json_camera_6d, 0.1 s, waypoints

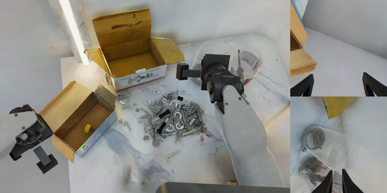R 193 -95 845, 4 -36 93, 4 -93 -36, 14. L -326 123 784, -34 30 89, -73 52 -45, 69. Camera 966, 0 -36 -93
{"right": {"position": [0.193, -0.095, 0.845], "rotation": [-0.998, -0.053, 0.017, 0.044, -0.932, -0.361], "gripper": 0.014}, "left": {"position": [-0.326, 0.123, 0.784], "rotation": [0.596, 0.802, -0.040, -0.727, 0.518, -0.450], "gripper": 0.069}}

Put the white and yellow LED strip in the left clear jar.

{"right": {"position": [0.193, -0.095, 0.845], "rotation": [-0.998, -0.060, 0.021, 0.049, -0.933, -0.358], "gripper": 0.013}, "left": {"position": [-0.342, 0.129, 0.778], "rotation": [0.584, 0.811, -0.033, -0.713, 0.494, -0.497], "gripper": 0.070}}
